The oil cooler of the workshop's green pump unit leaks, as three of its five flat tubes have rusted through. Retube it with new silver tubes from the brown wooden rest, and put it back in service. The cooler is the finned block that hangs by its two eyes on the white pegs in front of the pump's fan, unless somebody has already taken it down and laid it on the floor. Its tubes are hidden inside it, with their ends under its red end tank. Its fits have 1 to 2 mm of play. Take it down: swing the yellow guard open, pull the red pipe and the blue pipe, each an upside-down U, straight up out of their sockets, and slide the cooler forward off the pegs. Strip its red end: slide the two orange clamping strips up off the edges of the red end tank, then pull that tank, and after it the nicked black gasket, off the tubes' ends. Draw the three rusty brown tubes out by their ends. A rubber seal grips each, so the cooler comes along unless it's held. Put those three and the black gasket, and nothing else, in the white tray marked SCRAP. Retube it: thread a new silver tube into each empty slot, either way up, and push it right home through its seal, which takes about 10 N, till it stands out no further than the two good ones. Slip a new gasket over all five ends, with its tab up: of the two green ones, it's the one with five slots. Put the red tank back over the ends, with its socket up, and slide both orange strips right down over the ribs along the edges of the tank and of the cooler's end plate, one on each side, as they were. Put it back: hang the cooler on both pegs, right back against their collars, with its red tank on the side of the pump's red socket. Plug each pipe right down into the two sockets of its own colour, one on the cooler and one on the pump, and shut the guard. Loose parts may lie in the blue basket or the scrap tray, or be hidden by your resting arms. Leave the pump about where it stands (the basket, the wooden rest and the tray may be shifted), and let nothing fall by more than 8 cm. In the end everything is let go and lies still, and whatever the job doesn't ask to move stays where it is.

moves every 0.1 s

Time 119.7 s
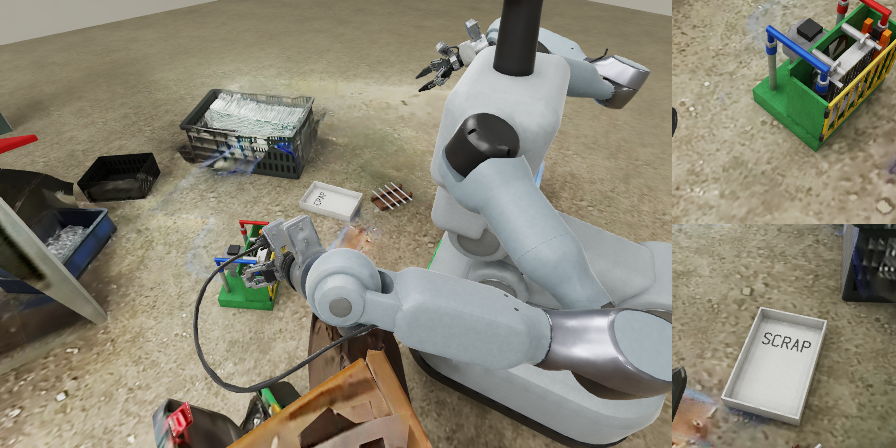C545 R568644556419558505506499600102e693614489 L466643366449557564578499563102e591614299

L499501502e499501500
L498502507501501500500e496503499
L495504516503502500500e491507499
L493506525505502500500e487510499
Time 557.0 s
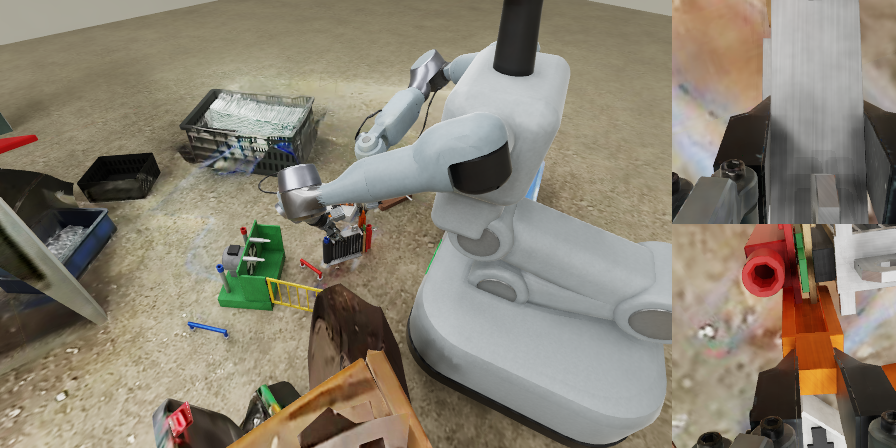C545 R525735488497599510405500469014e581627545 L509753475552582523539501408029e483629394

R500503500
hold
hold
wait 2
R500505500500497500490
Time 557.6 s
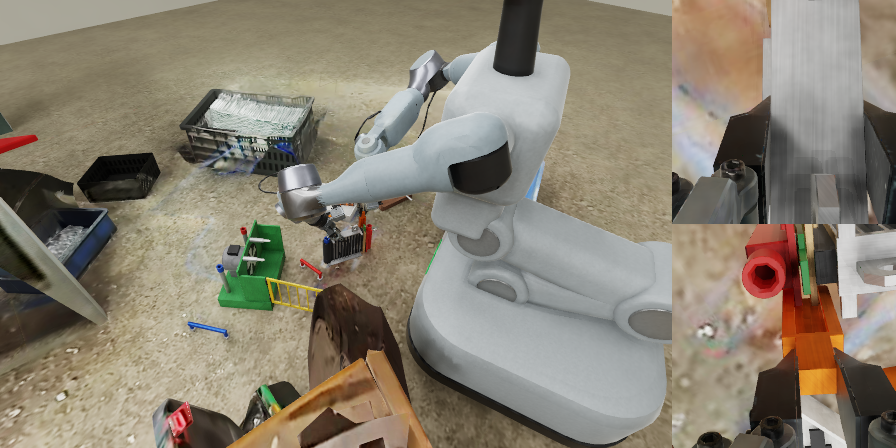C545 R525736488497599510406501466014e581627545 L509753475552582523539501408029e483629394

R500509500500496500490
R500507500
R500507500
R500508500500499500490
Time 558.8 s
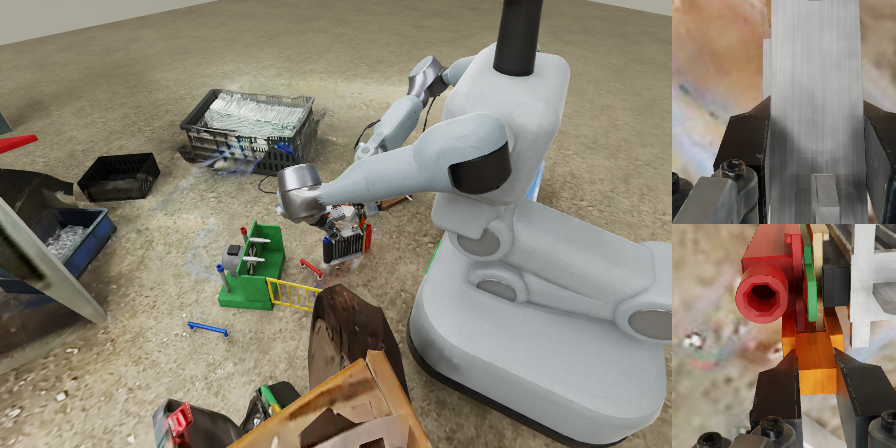C545 R525744488497599511407501462014e581631543 L509753475552582523539501408029e483629394

R500505500
R500505500
R500505500
R500505500
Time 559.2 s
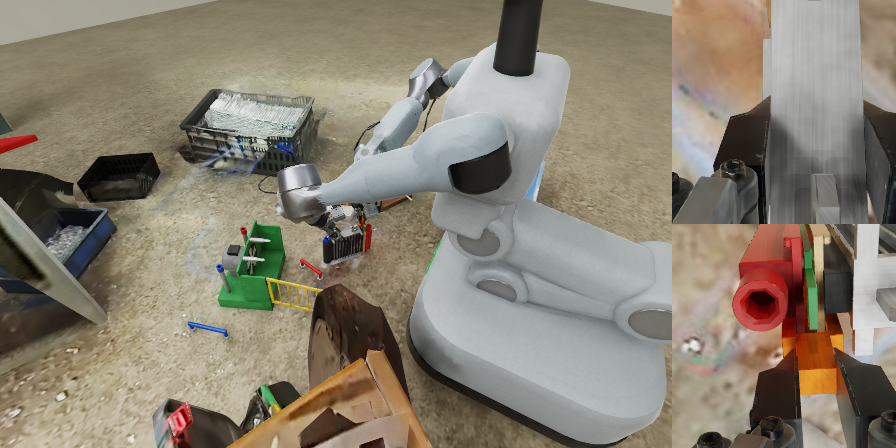C545 R524746488497599510407501463014e581632542 L509753475552582523539501408029e483629394

R500505500
R501505500
R501505500
R500504500
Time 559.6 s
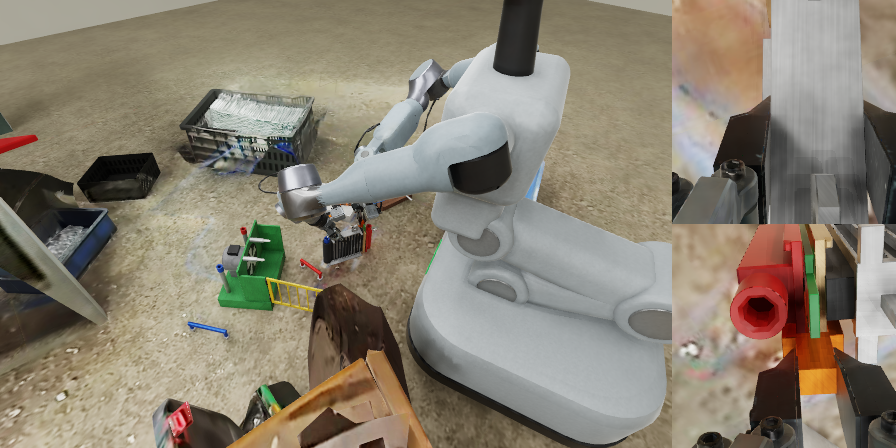C545 R525747488497599510407501463014e581633542 L509753475552582523539501408029e483629394

R500502500e505505499
Re506505499
R501502500
hold
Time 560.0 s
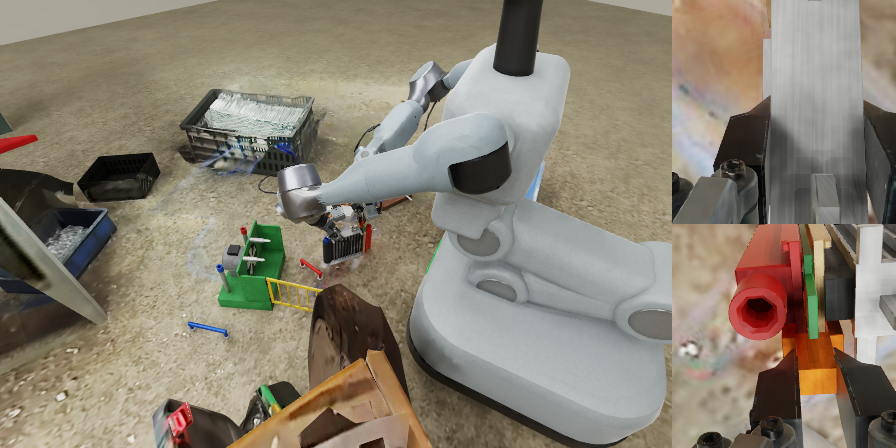C545 R524747488497599511407501463014e582634541 L509753475552582523539501408029e483629394

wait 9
R501501500
R501500500
R501500500500500500515
R501500500500500500515
R501500500499500500513
R501501500499500500505
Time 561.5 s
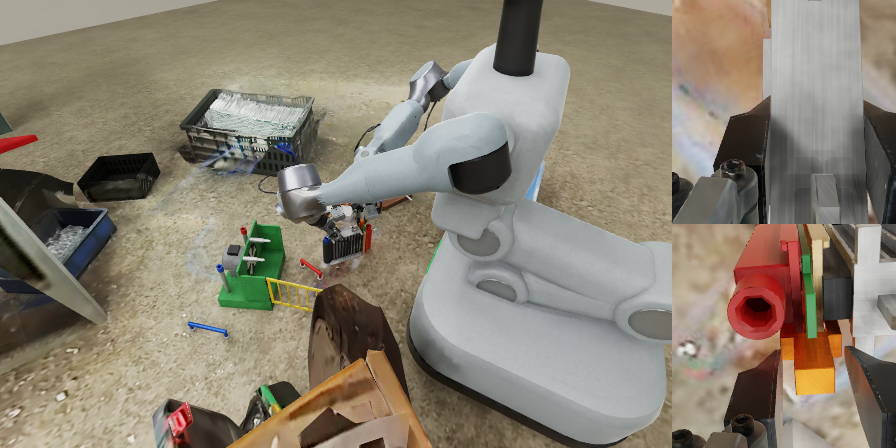C545 R524747488497599510407501462027e582634542 L509753475552582523539501408029e483629394

hold
hold
hold
R500494501
R499488502
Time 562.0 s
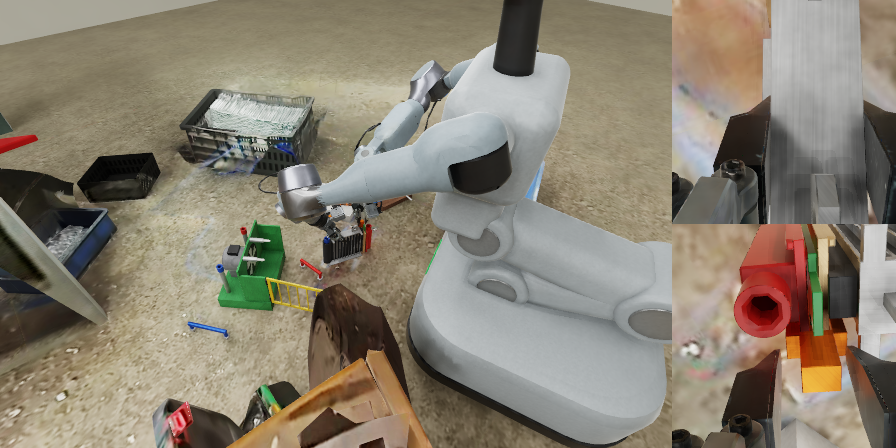C545 R525747489497599510407501462028e583634542 L509753475552582523539501408029e483629394

R498484503
R497483502
R498484502
R497484502499499500500
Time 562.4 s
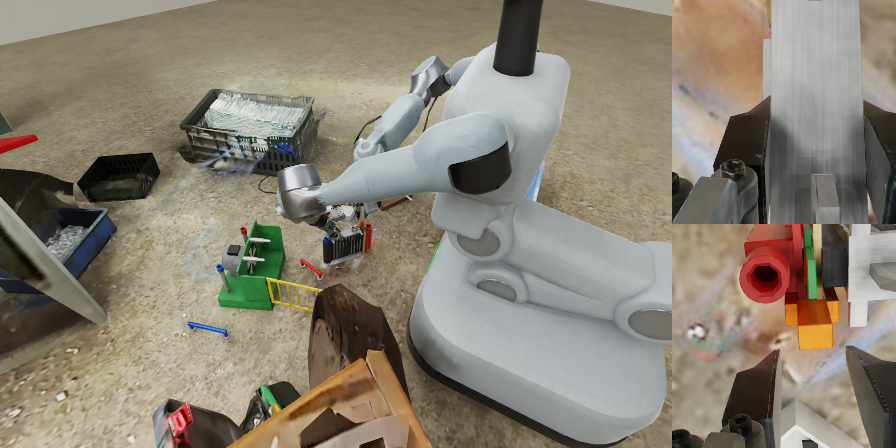C545 R524741490497599510407501463028e583631544 L509753475552582523539501408029e483629394

R496490507498499500505
R493496512498499500505
R493499514
R492499515499500499500
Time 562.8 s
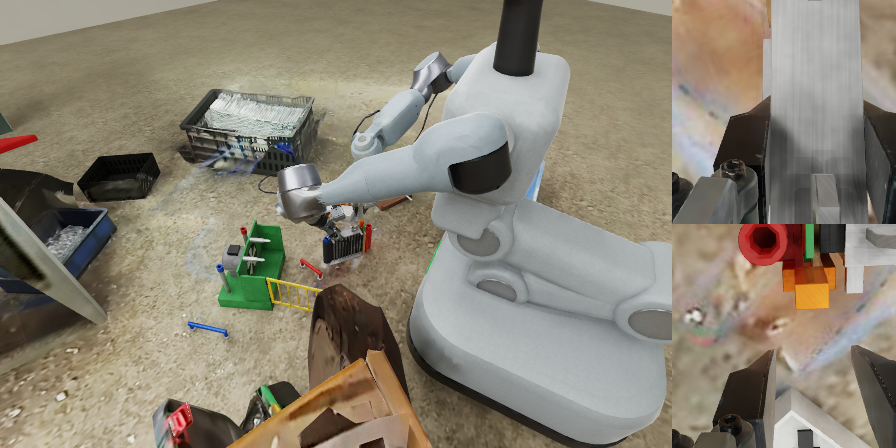C545 R523739493498600507408501460032e585628546 L509753475552582523539501408029e483629394

R492499515e498489504
R491499517499500500500e498488505
R493499516
R494500516499500499500
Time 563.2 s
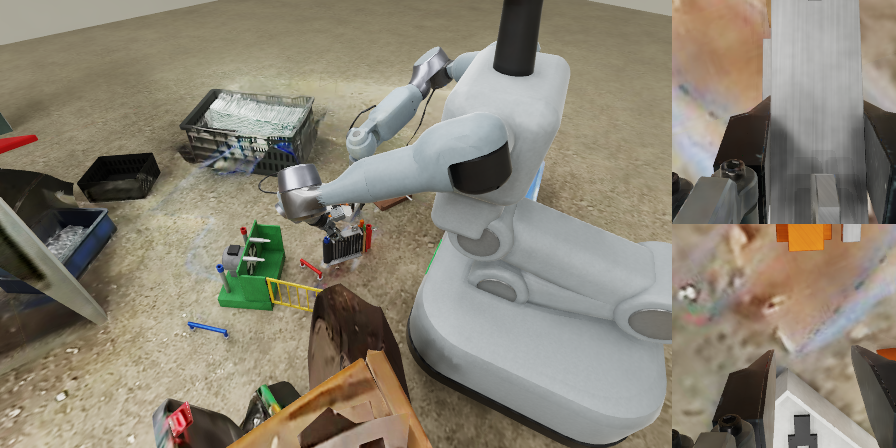C545 R520739499499600505408501460032e584625547 L509753475552582523539501408029e483629394

R493500514498499499500
R490500516
R490500515499500500500
R491499514498500499500
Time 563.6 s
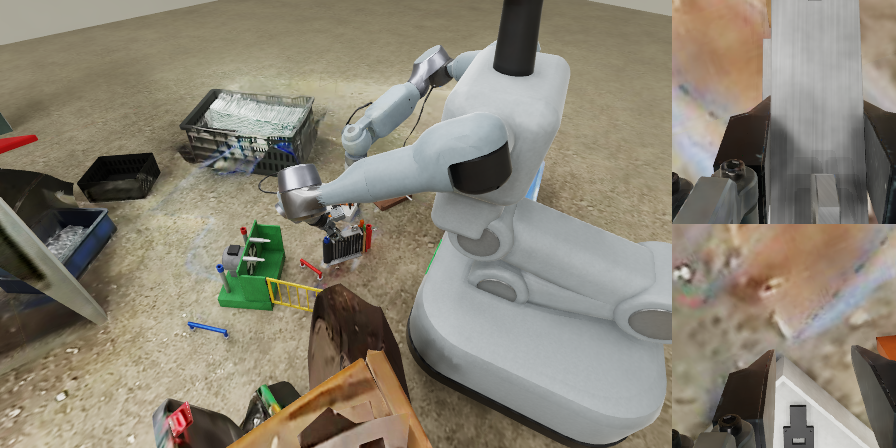C545 R517740503501600502409501458032e585624547 L509753475552582523539501408029e483629394

R491499516498500499500
R491499516
R489501513499500500500
R487502509498499500500
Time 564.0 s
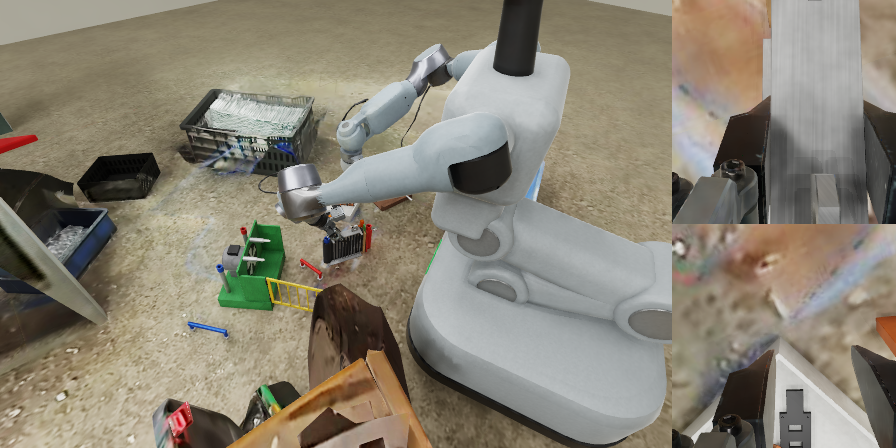C545 R514740509502600499410502457032e584623547 L509753475552582523539501408029e483629394

R485502508498499499500
R485502509498499499500e487496497
R485502510
R486503511499499499500
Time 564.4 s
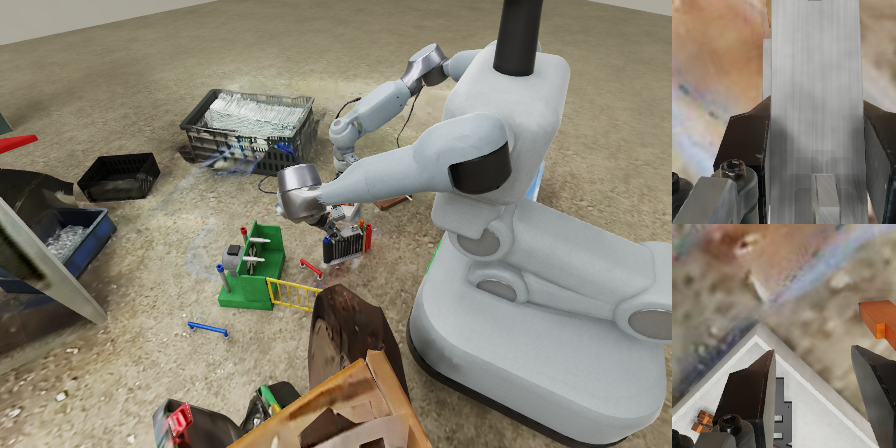C545 R509741511503600496410501456032e580623546 L509753475552582523539501408029e483629394

R489503507
R487504504499500500500
R486504499498500500500
R485505497498499499500
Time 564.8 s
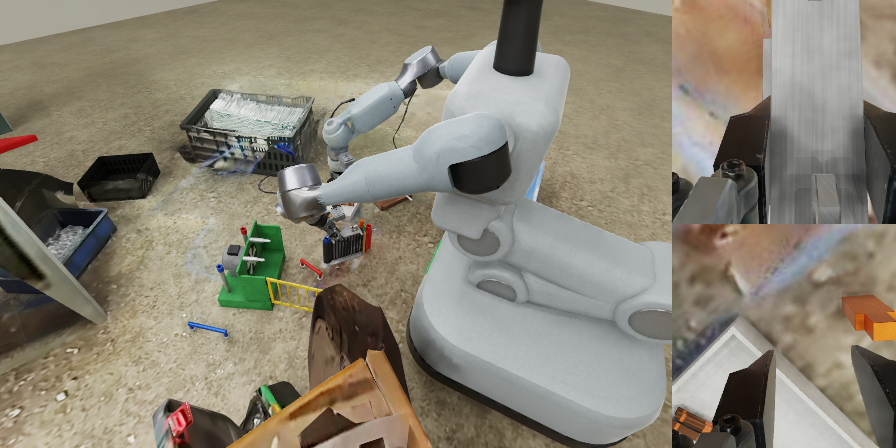C545 R505743512504600494411501455032e576624544 L509753475552582523539501408029e483629394

R486506498
R487506498498500499500
R489505498
R490505499
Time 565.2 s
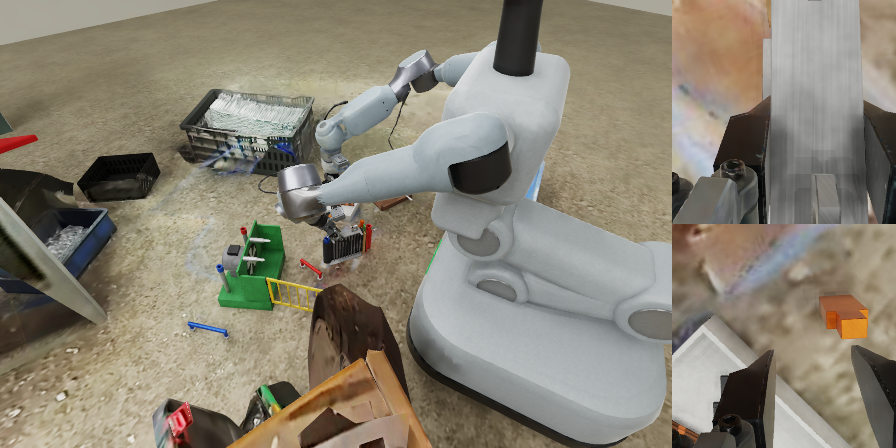C545 R499745512506600492411501454032e571626541 L509753475552582523539501408029e483629394

R491504497499499500500
R494506497
R495507499
R497507498
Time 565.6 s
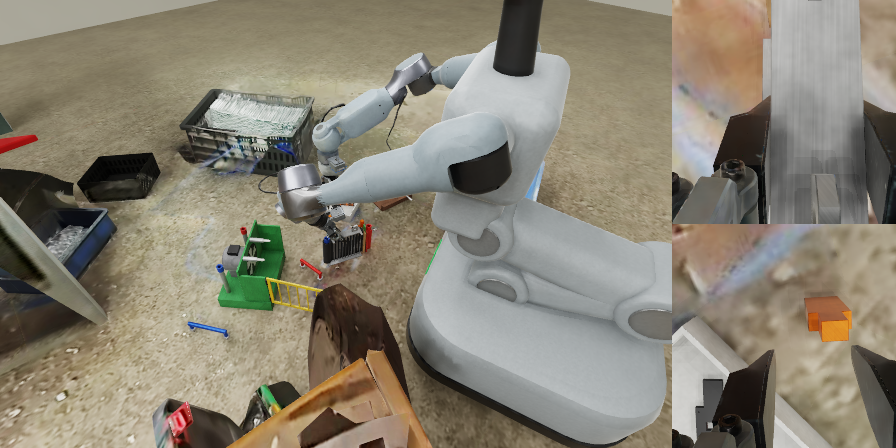C545 R497747511506599491412501453032e568627538 L509753475552582523539501408029e483629394

R497506498499500499500
R498506498
R498506499
R498505498
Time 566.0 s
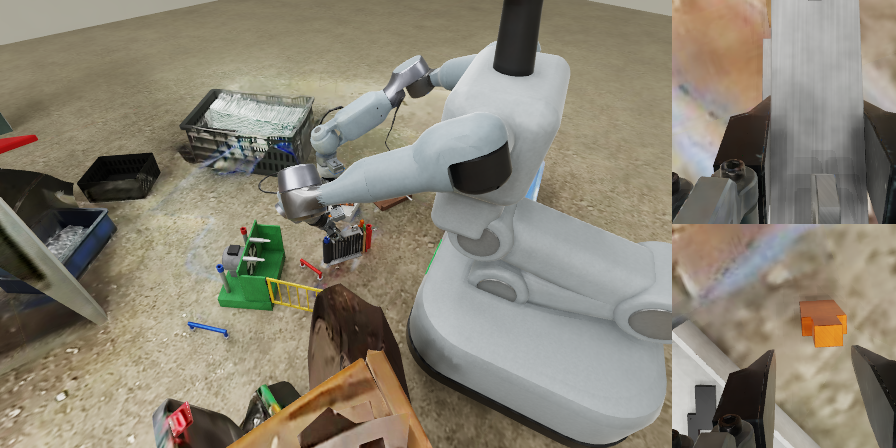C545 R496749510506599490411501453032e567629537 L509753475552582523539501408029e483629394

R498505498
R499505498
R499505499
R499505499
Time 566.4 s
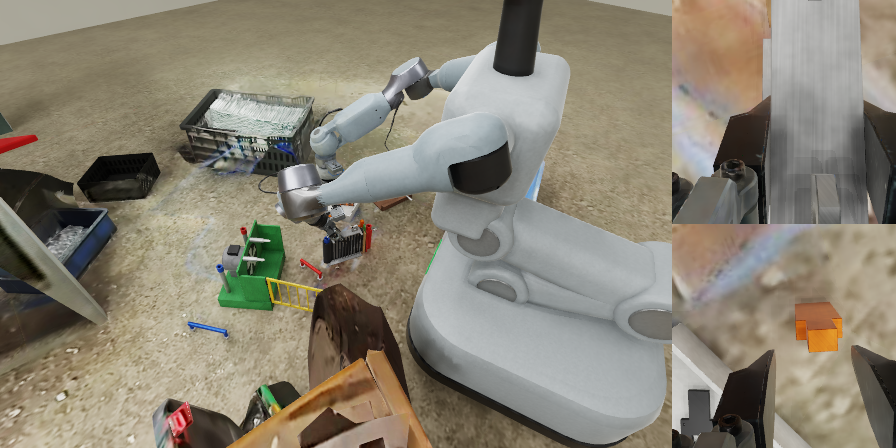C545 R495751510506599490411501454032e566629536 L509753475552582523539501408029e483629394

R498505498
R499506498
R499506498499499500500
R499505499
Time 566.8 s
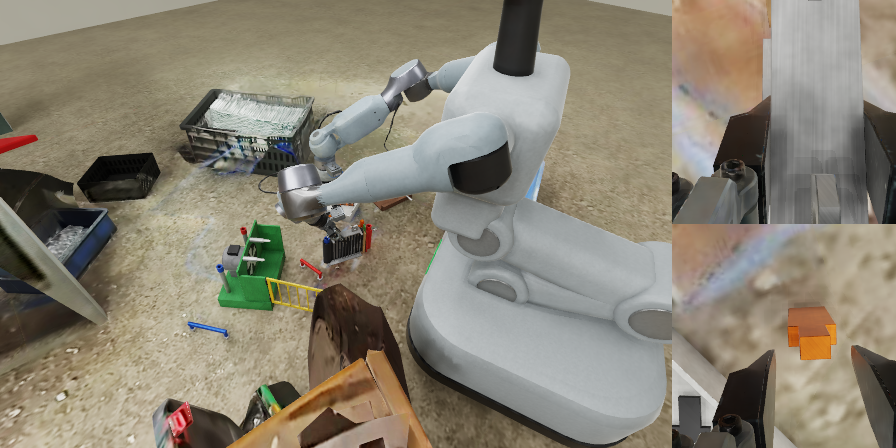C545 R494753509506599489412501453032e565631534 L509753475552582523539501408029e483629394

R499504500
R500502499
hold
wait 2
R500504500
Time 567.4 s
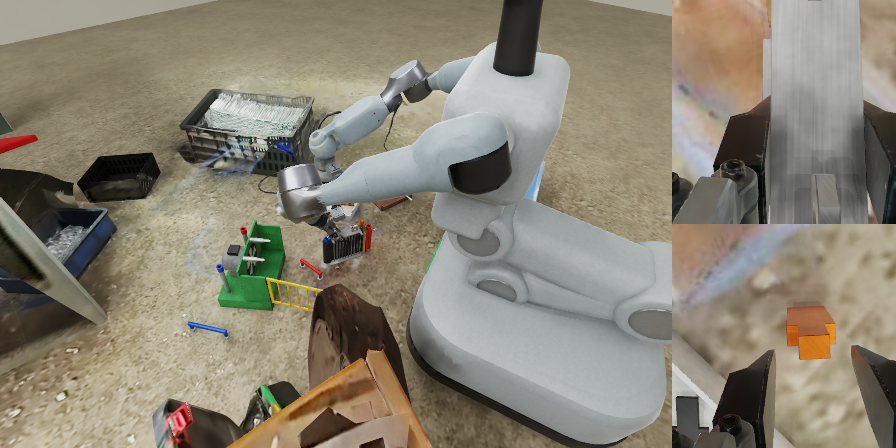C545 R494754509506599489412501453032e565631534 L509753475552582523539501408029e483629394

R500506500
R500507499
R499506500501501499500
R499506500
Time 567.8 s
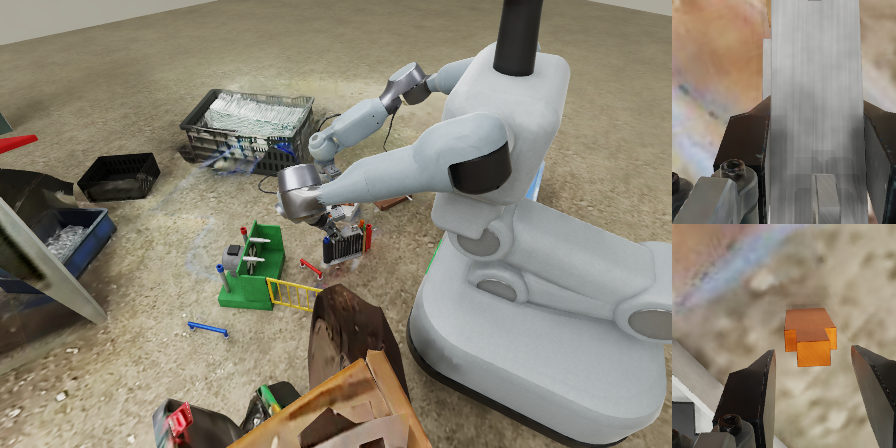C545 R494756509507599490412501453033e564632532 L509753475552582523539501408029e483629394

R500506500
R501506501
R500503500
R499503500
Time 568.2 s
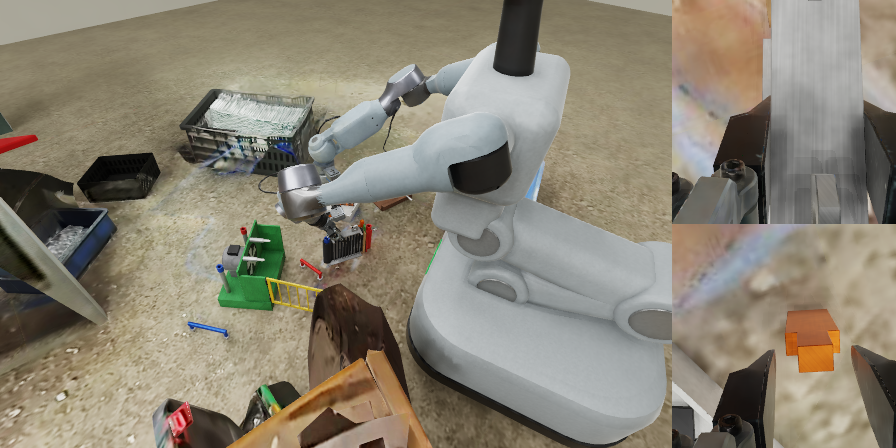C545 R494758509507599490411502454033e563633531 L509753475552582523539501408029e483629394

R500504500
R500505499
R501505499
R500505499
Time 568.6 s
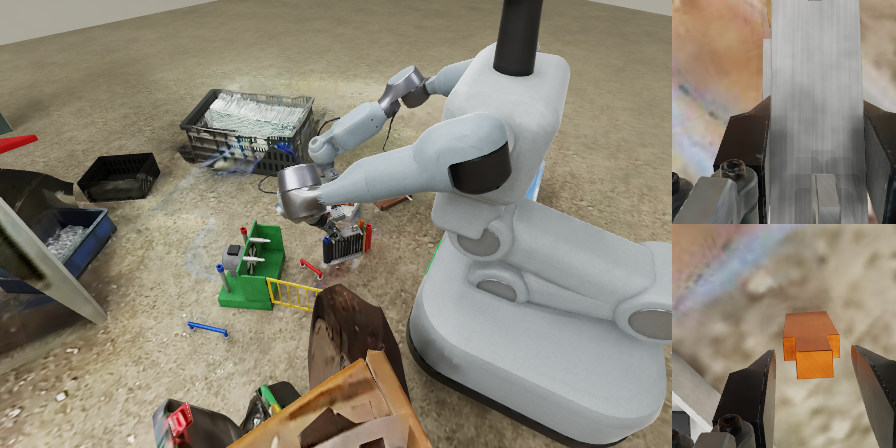C545 R494759509507599490411502454033e563634530 L509753475552582523539501408029e483629394

R500506499
R500506499
R500503499
R500501500500500500468
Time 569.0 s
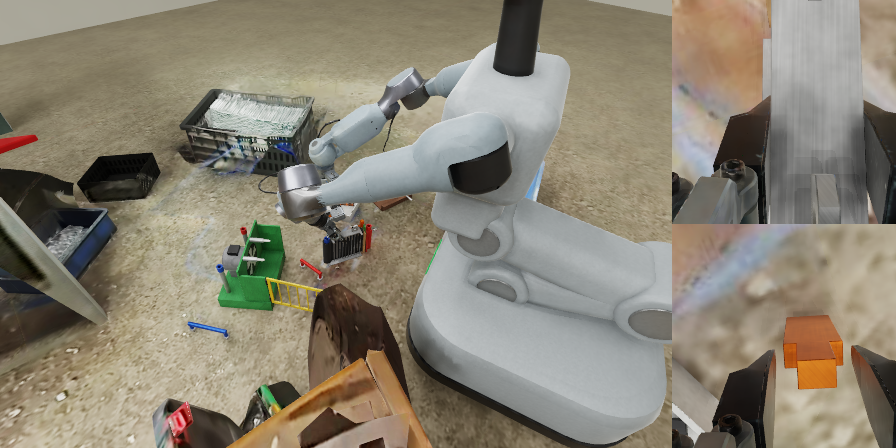C545 R494761509507599490411502454027e562635529 L509753475552582523539501408029e483629394

R500500500500500500468
R500500500500500500479
R500500500500500500488
R500500500500500500488
R500500500500500500488
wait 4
R500494500
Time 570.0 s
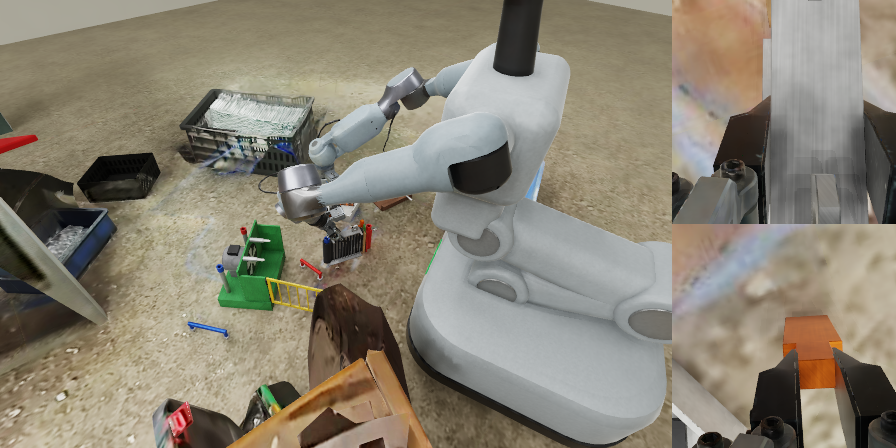C545 R494761509507599490411502454014e562635529 L509753475552582523539501408029e483629394

R501488500
R500484500
R498483499
R498483498
